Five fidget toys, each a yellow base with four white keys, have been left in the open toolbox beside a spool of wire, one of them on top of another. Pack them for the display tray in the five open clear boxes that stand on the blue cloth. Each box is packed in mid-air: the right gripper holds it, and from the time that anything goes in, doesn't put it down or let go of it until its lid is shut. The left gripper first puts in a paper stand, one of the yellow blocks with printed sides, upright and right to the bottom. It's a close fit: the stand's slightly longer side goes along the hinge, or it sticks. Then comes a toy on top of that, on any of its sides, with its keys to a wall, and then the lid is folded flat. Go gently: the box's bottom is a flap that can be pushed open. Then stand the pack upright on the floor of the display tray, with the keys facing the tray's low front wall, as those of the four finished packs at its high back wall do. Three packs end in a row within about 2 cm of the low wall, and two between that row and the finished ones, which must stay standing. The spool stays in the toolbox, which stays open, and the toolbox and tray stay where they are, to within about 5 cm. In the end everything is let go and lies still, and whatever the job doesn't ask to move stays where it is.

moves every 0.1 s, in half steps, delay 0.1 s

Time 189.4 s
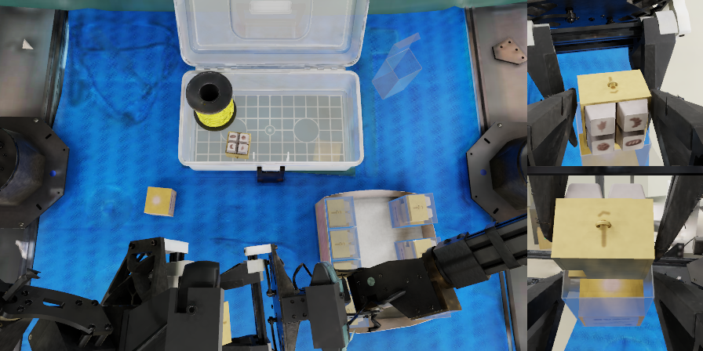C578 R484613232401490487487500599051 L492604233553584487501485401043

R499488504 L502522502505500507490
R499488504 L504522503503500505490
R499488504 L507520505503500507490
R499488504 L511516506502500509490
R499488504 L515514505504498509490
R499490504 L519512506504498509490
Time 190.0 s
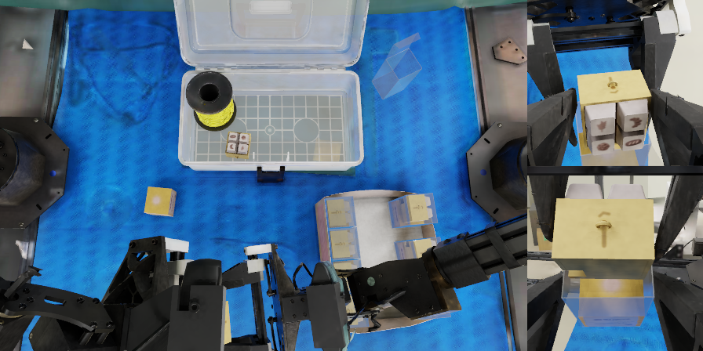C578 R484613233401489487487500599051 L492603233552585487501484401043

R500492502 L519514508503498507490
R498494502 L517512507
R500496502 L511516506
L506518501
